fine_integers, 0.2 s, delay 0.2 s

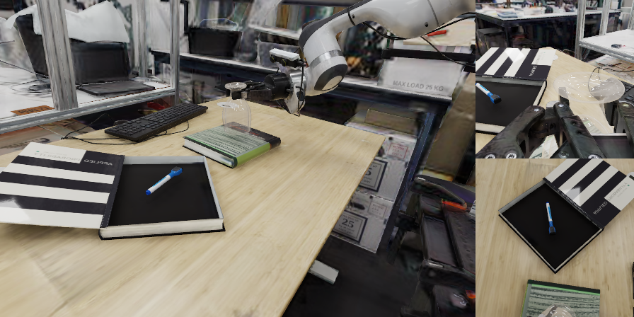R 689 -207 170, 65 75 -14, 75 -66 -1, 38. Camera 325 552 359, 36 -83 -42, -89 -44 10
68908,-20745,16960,-18529,-8314,-15963,3768

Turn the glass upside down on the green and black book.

69703,-21494,15561,-17357,-7546,-17415,38
